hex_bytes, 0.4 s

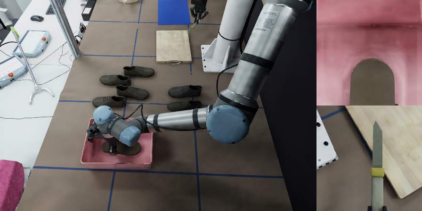R 272 929 1383, -13 97 -22, -87 0 50, 17. L -217 1008 448, 0 100 0, 1 0 100, 63. Camera 1031, 0 82 57, 100 1 0

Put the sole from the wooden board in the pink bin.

800800800800800800FEF8007F980D7ED7FD7FC1BB
